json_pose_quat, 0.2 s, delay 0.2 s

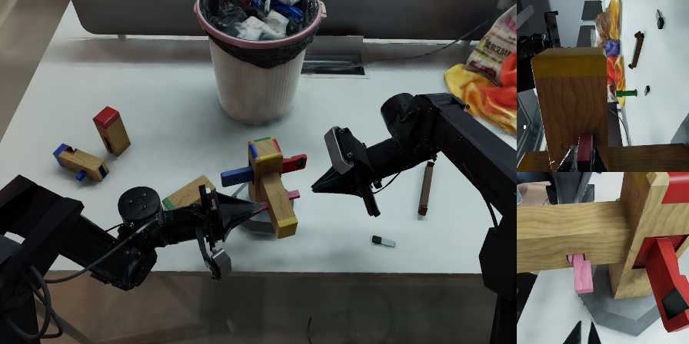R 391 -84 134, -16 82 -55, 98 18 -1, 3. L 345 30 127, 31 -95 0, 0 0 -100, 7. Camera -2 12 716, 58 2 -81, 6 -100 2
{"right": {"position": [0.391, -0.084, 0.134], "rotation": [0.366, -0.566, -0.676, -0.298], "gripper": 0.003}, "left": {"position": [0.345, 0.030, 0.127], "rotation": [0.110, -0.111, 0.699, -0.698], "gripper": 0.007}}

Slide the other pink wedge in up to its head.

{"right": {"position": [0.391, -0.082, 0.129], "rotation": [0.405, -0.510, -0.701, -0.292]}, "left": {"rotation": [0.110, -0.112, 0.699, -0.698], "gripper": 0.000}}
